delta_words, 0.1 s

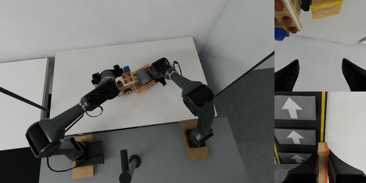R 104 872 420, -3 100 2, 54 3 -84, 16. L -159 644 360, -24 68 70, -92 7 -38, 81. Camera 908, -2 93 37, 100 2 0

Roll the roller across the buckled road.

R right 19 up 1 away 8 cw 1 tipright 1 close 16 L right 0 open 1
